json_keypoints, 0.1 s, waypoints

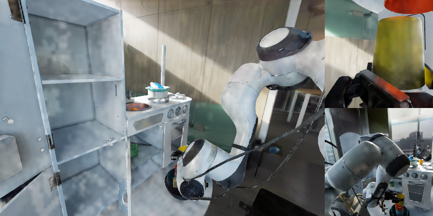R 525 -124 229, 64 -73 -27, 75 67 -3, 73. Camera 131 413 643, 71 -65 -27, -67 -75 4
{"arm": {"points": [449.0, -36.7, 260.7, 490.4, -154.7, 230.3, 559.9, -92.7, 227.2]}}

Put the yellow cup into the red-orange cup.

{"arm": {"points": [446.7, -25.6, 255.8, 505.5, -129.0, 224.8, 545.0, -92.6, 224.8]}}
